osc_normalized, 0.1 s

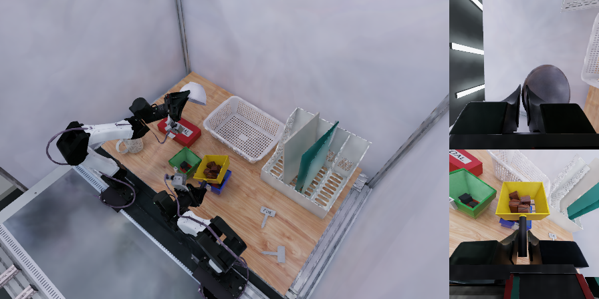R 178 -48 140, 96 17 -21, 26 -84 48, 17. L 383 183 372, 74 -62 26, 27 -8 -96, 6. Camera -169 -454 1235, 43 35 -84, 63 -78 0

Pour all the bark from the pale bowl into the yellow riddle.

[0.005, -0.011, -0.012, 0.113, 0.030, -0.006, 1.00, 0.000, -0.001, -0.003, 0.000, 0.000, 0.000, 1.00]
